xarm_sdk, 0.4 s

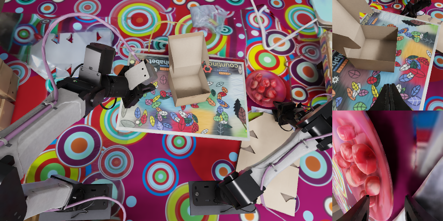R 380 -596 31, 73 15 -66, -65 -12 -75, 36. L 298 -1 376, 25 -80 -54, -95 -31 1, 0. Camera 1 1 944, 37 -7 -93, -3 -100 7
right.set_servo_cartesian([380.4, -596.2, 31.1, -131.4, 0.8, -79.1])
right.set_gripper_position(344)
left.set_servo_cartesian([298.3, -0.9, 375.7, 179.1, -57.2, -71.3])
left.set_gripper_position(0)

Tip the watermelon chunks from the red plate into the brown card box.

right.set_servo_cartesian([370.7, -608.5, 23.4, -131.7, 1.2, -75.7])
right.set_gripper_position(352)
left.set_servo_cartesian([298.4, -1.0, 376.0, 179.2, -57.2, -71.4])
